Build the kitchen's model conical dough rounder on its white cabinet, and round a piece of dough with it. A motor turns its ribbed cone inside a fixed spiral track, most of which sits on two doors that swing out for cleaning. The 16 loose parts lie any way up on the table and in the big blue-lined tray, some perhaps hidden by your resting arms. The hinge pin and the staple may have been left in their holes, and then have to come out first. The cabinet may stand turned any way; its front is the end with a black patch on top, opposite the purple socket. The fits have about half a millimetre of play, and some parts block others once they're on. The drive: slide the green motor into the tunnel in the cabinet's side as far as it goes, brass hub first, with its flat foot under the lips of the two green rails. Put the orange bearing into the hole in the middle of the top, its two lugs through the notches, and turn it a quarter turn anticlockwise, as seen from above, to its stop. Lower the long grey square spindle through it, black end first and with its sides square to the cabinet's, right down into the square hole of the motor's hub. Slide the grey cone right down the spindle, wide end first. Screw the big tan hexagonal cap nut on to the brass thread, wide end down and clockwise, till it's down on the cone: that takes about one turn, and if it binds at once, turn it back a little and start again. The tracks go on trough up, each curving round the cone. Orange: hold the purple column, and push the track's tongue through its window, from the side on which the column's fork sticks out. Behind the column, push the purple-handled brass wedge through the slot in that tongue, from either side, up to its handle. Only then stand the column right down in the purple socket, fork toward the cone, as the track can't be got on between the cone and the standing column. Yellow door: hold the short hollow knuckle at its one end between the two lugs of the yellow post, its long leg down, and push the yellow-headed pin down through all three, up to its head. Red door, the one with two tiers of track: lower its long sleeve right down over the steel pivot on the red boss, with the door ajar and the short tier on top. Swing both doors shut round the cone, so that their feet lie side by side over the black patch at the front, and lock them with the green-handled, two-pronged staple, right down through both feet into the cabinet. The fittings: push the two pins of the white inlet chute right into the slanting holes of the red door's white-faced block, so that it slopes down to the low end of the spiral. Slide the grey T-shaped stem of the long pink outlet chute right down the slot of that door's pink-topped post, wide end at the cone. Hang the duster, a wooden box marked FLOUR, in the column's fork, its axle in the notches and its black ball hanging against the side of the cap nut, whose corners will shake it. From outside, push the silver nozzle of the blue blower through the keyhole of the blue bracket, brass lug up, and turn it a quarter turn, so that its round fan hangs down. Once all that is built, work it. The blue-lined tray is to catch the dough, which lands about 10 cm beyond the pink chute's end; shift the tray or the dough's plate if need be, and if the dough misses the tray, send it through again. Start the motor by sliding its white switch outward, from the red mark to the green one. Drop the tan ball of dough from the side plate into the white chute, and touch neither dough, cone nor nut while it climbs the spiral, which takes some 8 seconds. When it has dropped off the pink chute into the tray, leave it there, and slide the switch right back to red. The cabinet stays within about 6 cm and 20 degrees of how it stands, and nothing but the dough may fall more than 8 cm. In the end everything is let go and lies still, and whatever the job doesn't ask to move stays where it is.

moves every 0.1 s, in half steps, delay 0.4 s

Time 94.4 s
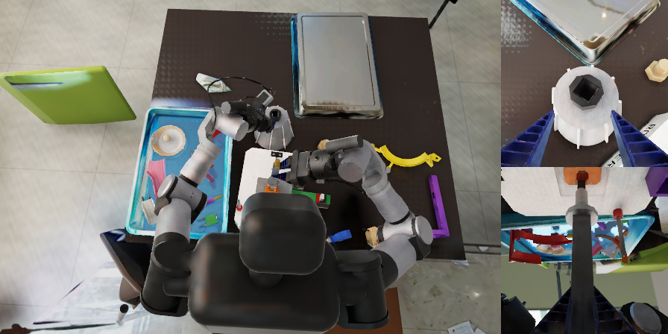C570 R514770340430571510487501401022e605748287 L513793405552569550570500428066e447748314

R500510500
R500510500
R500512498
R500514498
R500514500
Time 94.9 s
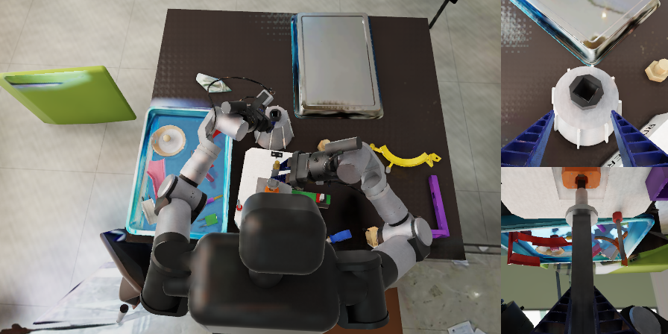C570 R513772339430571510487501401022e605749286 L513793405552569550570500428066e447748314

R500514500
R500514498
R498512498
R498510498
R500510500
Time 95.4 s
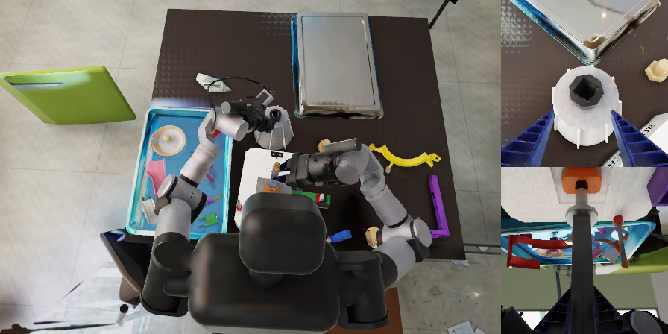C570 R514775339430571510487501401022e605750285 L513793405552569550570500428066e447748314

R500512500
R500510498
R500512498
R500514498
R500514500
